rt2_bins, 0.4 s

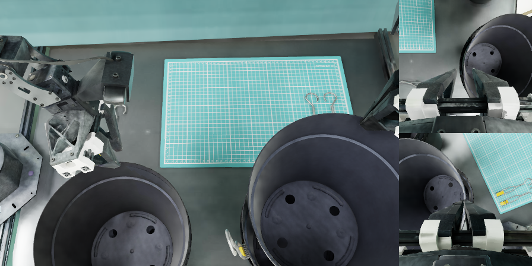R -44 -205 335, 5 48 -87, 89 -42 -19, 2. L -41 160 239, -19 -39 -90, -98 -2 21, 28. Camera -275 16 767, 45 1 -89, -1 -100 -2

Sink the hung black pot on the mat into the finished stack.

0 128 128 88 127 126 128 255 128 128 128 128 128 128 126
